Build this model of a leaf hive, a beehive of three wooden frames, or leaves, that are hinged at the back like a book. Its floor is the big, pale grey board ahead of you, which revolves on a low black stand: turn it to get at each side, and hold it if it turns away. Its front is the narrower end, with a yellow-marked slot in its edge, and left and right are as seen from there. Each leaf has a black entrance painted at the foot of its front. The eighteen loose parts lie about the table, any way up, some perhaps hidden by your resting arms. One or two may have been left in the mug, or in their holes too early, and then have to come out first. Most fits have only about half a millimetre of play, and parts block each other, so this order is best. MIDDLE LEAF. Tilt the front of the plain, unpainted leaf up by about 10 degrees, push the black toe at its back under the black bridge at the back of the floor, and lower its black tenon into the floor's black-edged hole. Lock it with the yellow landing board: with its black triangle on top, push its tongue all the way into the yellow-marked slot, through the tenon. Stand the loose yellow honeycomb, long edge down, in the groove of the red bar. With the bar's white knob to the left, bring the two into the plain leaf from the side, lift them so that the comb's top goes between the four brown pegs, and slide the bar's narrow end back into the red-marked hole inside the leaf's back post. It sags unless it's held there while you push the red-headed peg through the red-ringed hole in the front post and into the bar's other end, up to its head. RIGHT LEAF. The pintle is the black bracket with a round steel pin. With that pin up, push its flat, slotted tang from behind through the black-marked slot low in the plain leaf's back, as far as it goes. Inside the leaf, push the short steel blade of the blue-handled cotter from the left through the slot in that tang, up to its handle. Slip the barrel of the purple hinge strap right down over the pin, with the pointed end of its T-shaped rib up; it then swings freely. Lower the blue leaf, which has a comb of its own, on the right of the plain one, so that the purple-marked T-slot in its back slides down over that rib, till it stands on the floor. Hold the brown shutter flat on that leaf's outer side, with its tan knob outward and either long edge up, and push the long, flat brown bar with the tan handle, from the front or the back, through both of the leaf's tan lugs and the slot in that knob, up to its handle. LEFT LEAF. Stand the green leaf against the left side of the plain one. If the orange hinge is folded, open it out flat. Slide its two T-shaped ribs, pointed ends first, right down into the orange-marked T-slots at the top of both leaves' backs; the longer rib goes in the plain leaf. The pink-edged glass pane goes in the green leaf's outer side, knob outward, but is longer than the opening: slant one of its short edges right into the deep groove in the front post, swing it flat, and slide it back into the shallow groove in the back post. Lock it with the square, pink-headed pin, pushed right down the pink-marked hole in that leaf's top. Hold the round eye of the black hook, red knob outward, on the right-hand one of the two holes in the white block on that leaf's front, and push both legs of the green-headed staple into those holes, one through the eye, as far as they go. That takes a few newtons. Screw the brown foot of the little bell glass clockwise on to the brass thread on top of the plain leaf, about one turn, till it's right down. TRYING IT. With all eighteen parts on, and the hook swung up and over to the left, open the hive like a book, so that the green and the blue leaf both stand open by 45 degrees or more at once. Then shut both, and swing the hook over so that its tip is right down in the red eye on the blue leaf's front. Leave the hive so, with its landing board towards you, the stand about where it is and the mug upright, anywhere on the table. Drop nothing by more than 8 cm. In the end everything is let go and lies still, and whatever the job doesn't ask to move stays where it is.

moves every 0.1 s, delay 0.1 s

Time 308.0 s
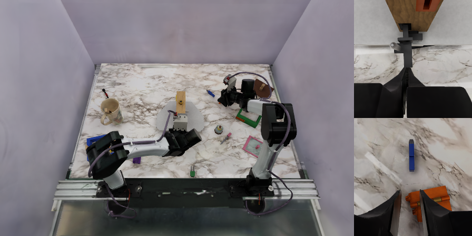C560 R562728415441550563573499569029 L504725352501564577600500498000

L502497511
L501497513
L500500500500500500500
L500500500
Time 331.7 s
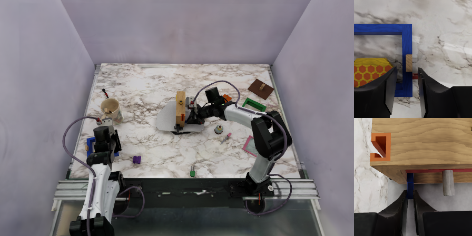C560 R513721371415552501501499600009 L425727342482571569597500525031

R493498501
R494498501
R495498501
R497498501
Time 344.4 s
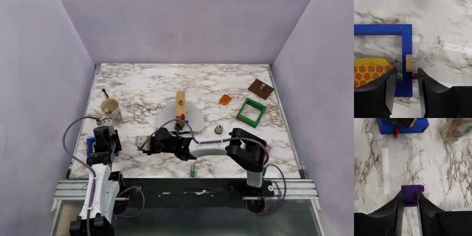C560 R462718340414543527504453588020 L425727342482571569597500525031

R507460518532506504490
R508458517532506504490
R510457516532508503490
R511457515532509503490
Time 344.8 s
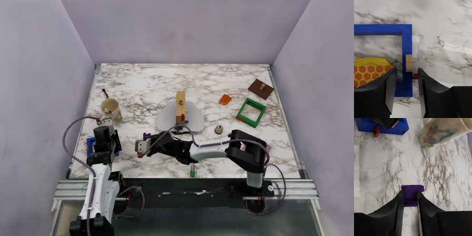C560 R463712344415534540507431572020 L425727342482571569597500525031

R512456513531510502490
R514457512531511502490
R518459513529513500490
R521462513529515500490
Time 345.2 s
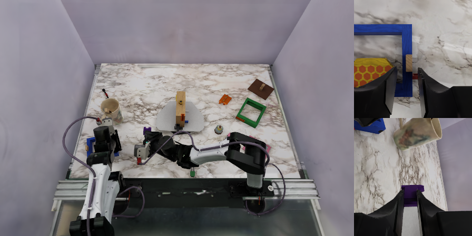C560 R464704346418521553511414550020 L425727342482571569597500525031

R524465512527517498490
R527468511526518497490
R530474510524520495490
R533480511523521494490
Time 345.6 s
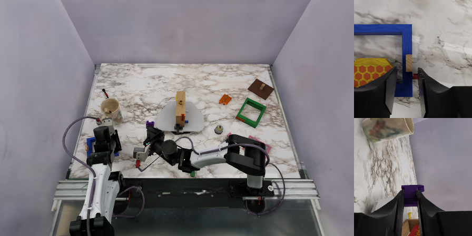C560 R468695349425507566514405526020 L425727342482571569597500525031

R537490513520523491490
R539499516517525490490
R542509518513526488490
R543514520510526488490
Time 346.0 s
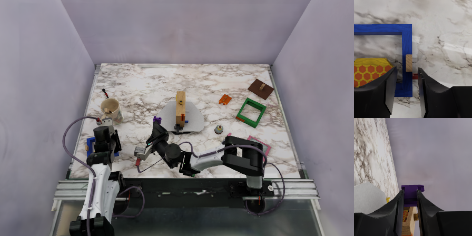C560 R477693353440498580511401506020 L425727342482571569597500525031

R541519521506523489490
R536520521503520491490
R529517518501515493490
R526515516500513494490
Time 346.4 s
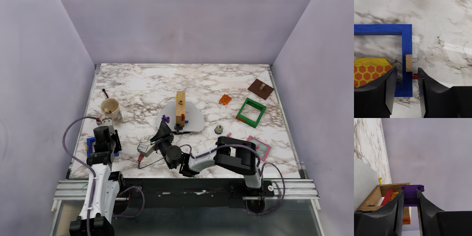C560 R485697357455498589504400500020 L425727342482571569597500525031

R523514513500511494490
R518513510500508495490
R514516507500506495490
R511517505500504496490
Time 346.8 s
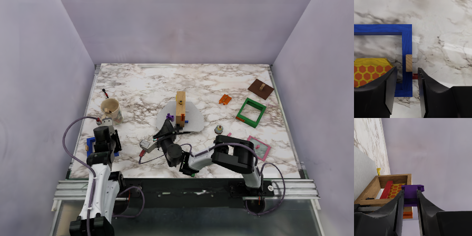C560 R489699360461498592502400499020 L425727342482571569597500525031

R509516504500504496490
R509516503499503496490
R509515503499503496490
R508515503500503497490
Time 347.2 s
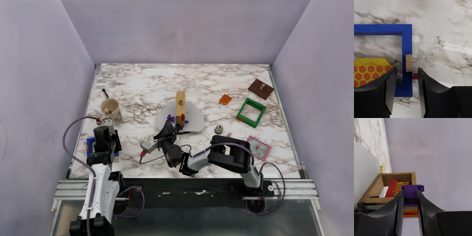C560 R489702360462499593501400499020 L425727342482571569597500525031

R508514503500502497490
R508512503500502497490
R508507503499502497490
R508504503500502498490
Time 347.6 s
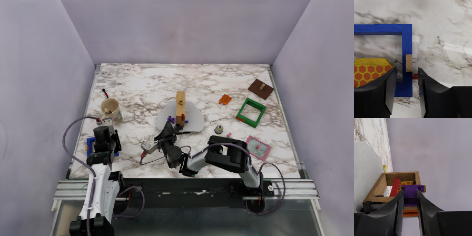C560 R489705360462498593501400499020 L425727342482571569597500525031

R508505503499502497490
R507504503499502497490
R506504503499502497490
R504502502
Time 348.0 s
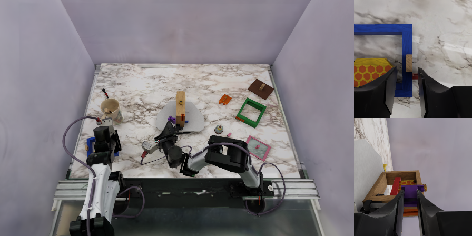C560 R490705361463499593500400499020 L425727342482571569597500525031

R503502501
hold
hold
hold
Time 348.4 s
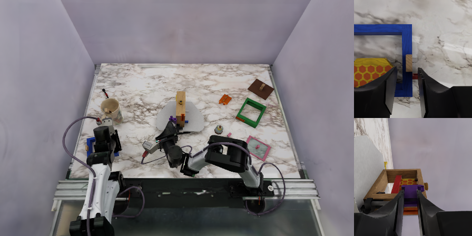C560 R491706361464500593498400500020 L425727342482571569597500525031

R500497500
R500497500
R500496500
R500496500
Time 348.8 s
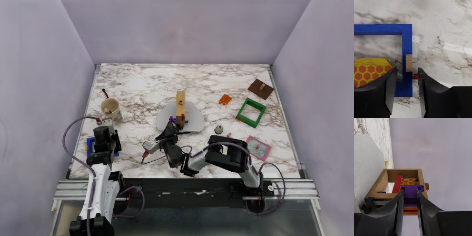C560 R491707361464501593497400500020 L425727342482571569597500525031

R500496500
R500496500
R500496500
R500497500
R500498500
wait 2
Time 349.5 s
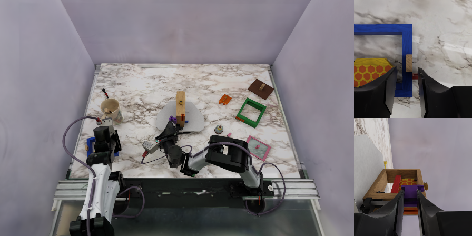C560 R491706361464500593498400500020 L425727342482571569597500525031

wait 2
R501501501500501502490
R501502501
R501503501
R501504501
R500505501
R500506500
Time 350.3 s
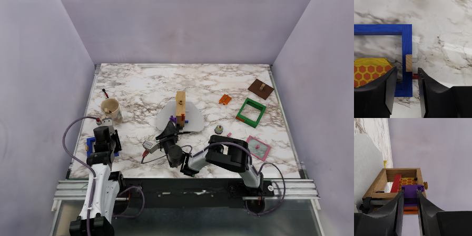C560 R492706361465500594499400499020 L425727342482571569597500525031

R499506500
R499506500
R499507500
R499507500
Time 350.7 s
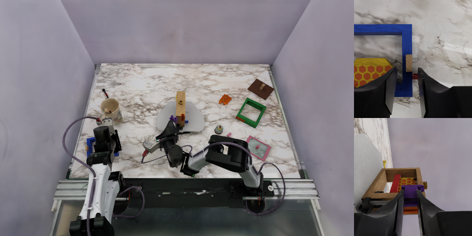C560 R492705361465499594500400499020 L425727342482571569597500525031

R499507500
R499507500
R499508500
R499508500
R499505500
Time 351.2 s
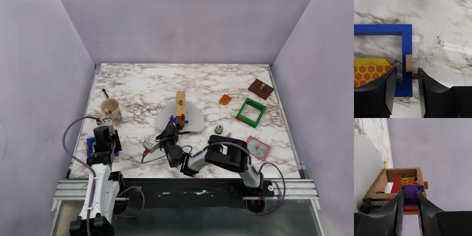C560 R492707361465499594500400499020 L425727342482571569597500525031

hold
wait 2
R500501500
R500503500
R500504500
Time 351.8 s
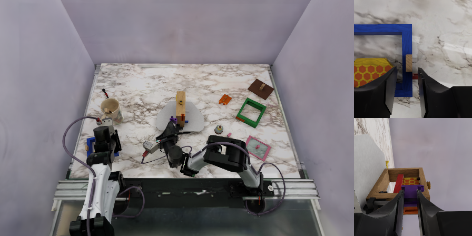C560 R492707361465500594500400500020 L425727342482571569597500525031

R500506499
R500507499
R500507500
R500508499
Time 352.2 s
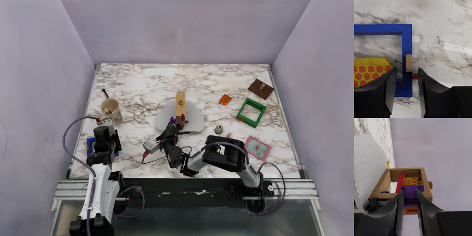C560 R492709361465500594500400500020 L425727342482571569597500525031

R500509499
R500508499
R500509500
R500508500
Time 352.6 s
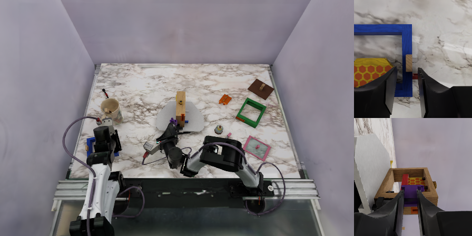C560 R492712361465500594500400500020 L425727342482571569597500525031

R499508499
R499508500
R499508500
R499507500
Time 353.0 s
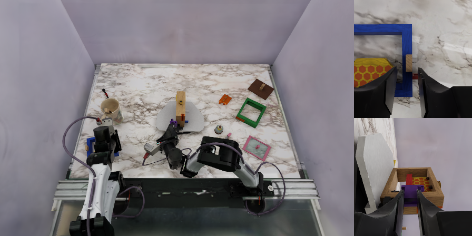C560 R492715361465500594499400500020 L425727342482571569597500525031

R499507500
R498506500
R498505500
R498506500
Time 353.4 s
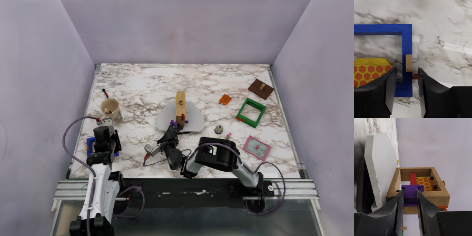C560 R492717361465500594499400500020 L425727342482571569597500525031

R498507500
R498507500
R498505500
R498501500
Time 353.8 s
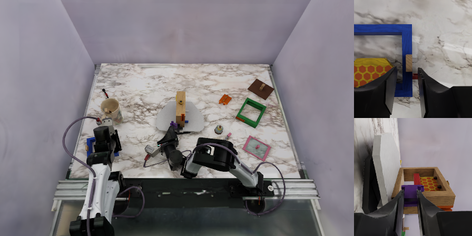C560 R492719361465500594500400499020 L425727342482571569597500525031

R498501500
R498501500
R498501501
R498501501
hold
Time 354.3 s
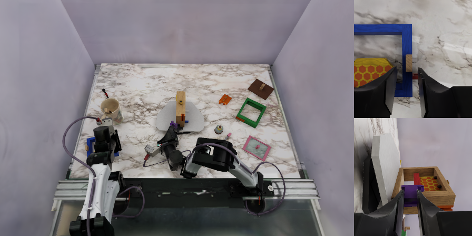C560 R492719361465499594501400499020 L425727342482571569597500525031

hold
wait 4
R500501500499500500517
R500501500499500500517
R500501500500500500516
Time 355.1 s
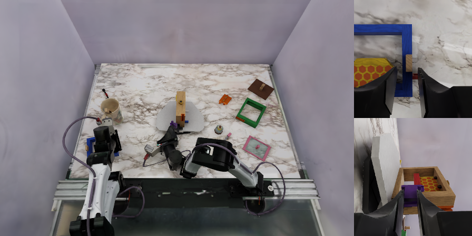C560 R492720361466500594500400500034 L425727342482571569597500525031

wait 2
R501498500
R500497500
R503497492
R505497485
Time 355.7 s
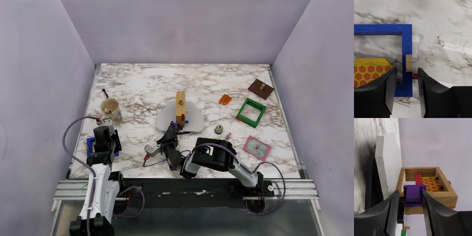C560 R492720361466500594500400500035 L425727342482571569597500525031

R509498477
R512500470
R512498473
R511493481
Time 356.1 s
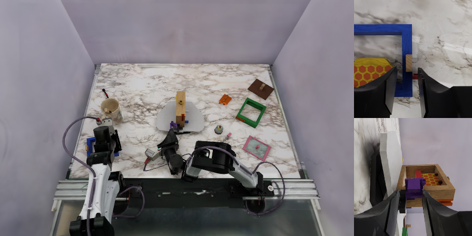C560 R493721354464501593499400500035 L425727342482571569597500525031

R509481492
R507472499501502503500
R504464502501501503500
R503460504
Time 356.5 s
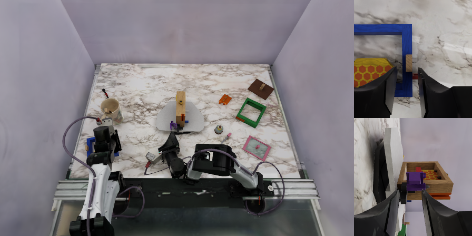C560 R493718353465500594500400500035 L425727342482571569597500525031

R503464505
R503469505
R505468506499501496500
R505464507499500496500
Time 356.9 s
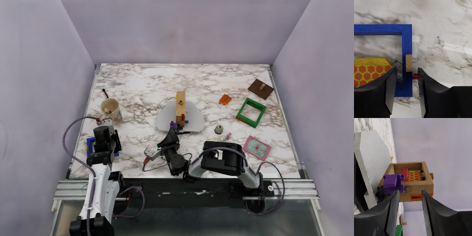C560 R494709354466499594502400499035 L425727342482571569597500525031

R504458509499500497500
R503455511
R503451516498499497500
R502445519497498497500
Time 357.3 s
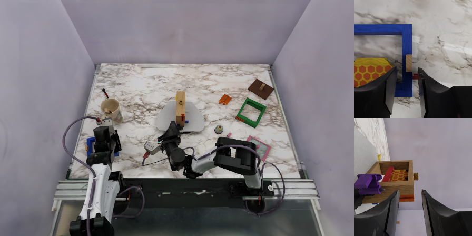C560 R495697358468499595501400500035 L425727342482571569597500525031

R503438525496498496500
R505434528494498496500
R508438532492497495500
R511445534489497493500
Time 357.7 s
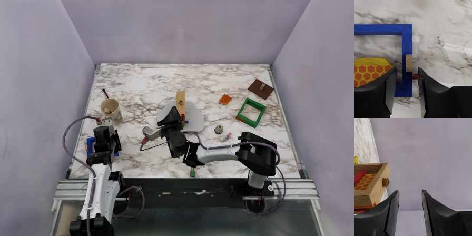C560 R496675367470501595503400502035 L425727342482571569597500525031

R517452534486497492500
R521457533484497492500
R527471528482497492500
R531483525480498492500
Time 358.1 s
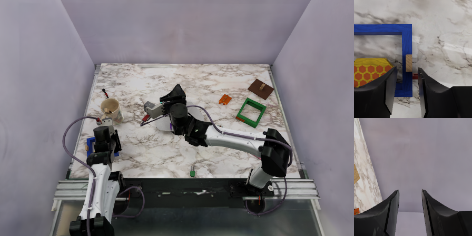C560 R502658381471511595501401512035 L425727342482571569597500525031

R525496515482498492500
R528506513481500493500
R531513513481502493500
R532515513481502494500
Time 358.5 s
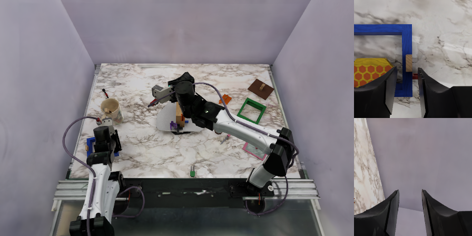C560 R510655388474527593496404527035 L425727342482571569597500525031

R536520515481505494500
R536528514479505494500
R531532511480505494500
R533535509479506494500
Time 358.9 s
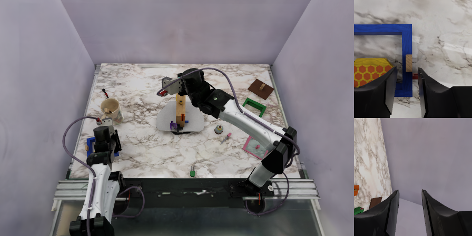C560 R521659395482542589495409542035 L425727342482571569597500525031

R535534506480506495500
R532530504482506496500
R533532503482507497500
R531534503482507497500
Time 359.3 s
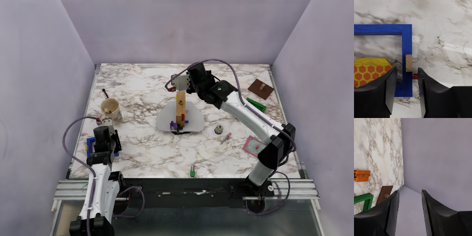C560 R532667398491556582495417556035 L425727342482571569597500525031

R531536503482508497500
R533538501482508497500
R534537499481509497500
R532533497483508498500
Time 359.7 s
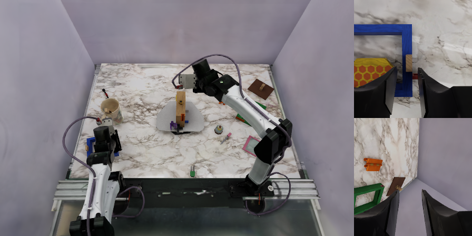C560 R542678401500569573499428569035 L425727342482571569597500525031

R534532495483509499500
R535532492482510499500
R532529491483509499500
R532531490482510499500
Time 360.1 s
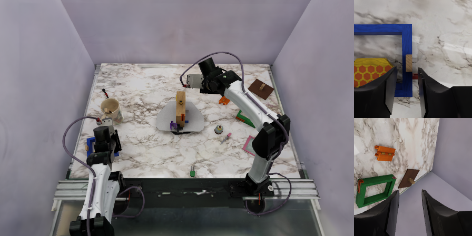C560 R552686402508578561506438578035 L425727342482571569597500525031

R533533488482510499500
R531531487483509499500
R532532485482510499500
R532533483481510499500
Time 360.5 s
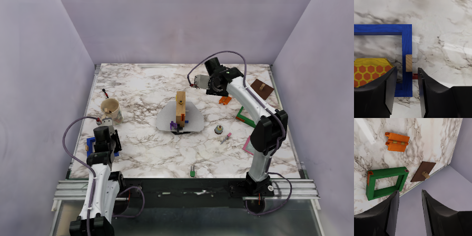C560 R562695401515586549513449585035 L425727342482571569597500525031

R529532483482510499500
R531532481481511499500
R532531478481511500500
R529526478483510500500
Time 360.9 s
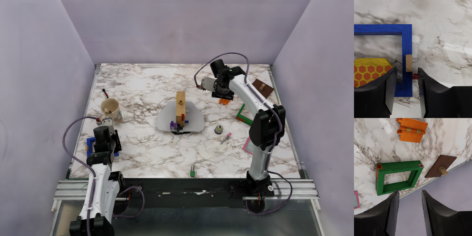C560 R571705399520592533523462590035 L425727342482571569597500525031

R530527475482511500500
R530529472481512500500
R526527472481510500500
R527527469480511501500
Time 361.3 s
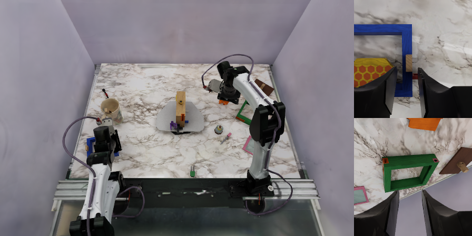C560 R580712396523595520533473590035 L425727342482571569597500525031

R525524467480511501500
R523522467481510501500
R516516471484508501500
R512514472485506501500
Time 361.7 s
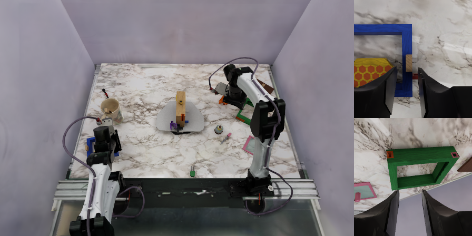C560 R588718392524597506543483589035 L425727342482571569597500525031

R510511472486506501500
R510511472486506501500
R511510472486506501500
R510510473486505500500
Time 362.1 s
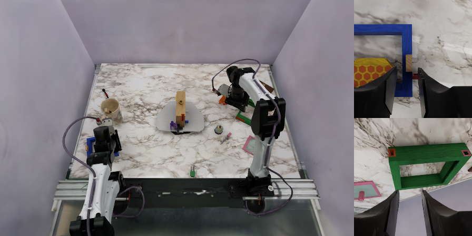C560 R591720390523597501548488587035 L425727342482571569597500525031

R508509474487504500500
R507508474487504501500
R507508474487504501500
R506507475487503501500
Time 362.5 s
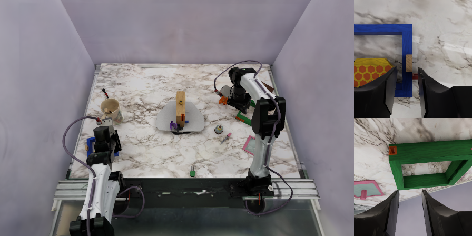C560 R593722388523597496551491586035 L425727342482571569597500525031

R504505477488502500500
R502503478490501500500
R501501480491501500500
R501500481491501500500
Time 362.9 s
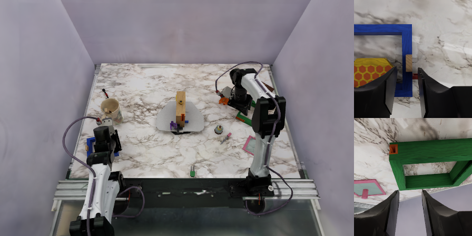C560 R594723387523597493552494585035 L425727342482571569597500525031

R501500480491501500500
R501501482492501500500
R501501486494500500500
R501502490496500500500
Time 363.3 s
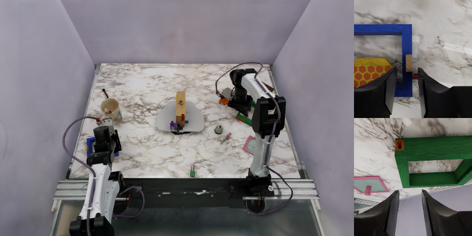C560 R594723384523597488552498585035 L425727342482571569597500525031

R501501494
R500500498
hold
hold
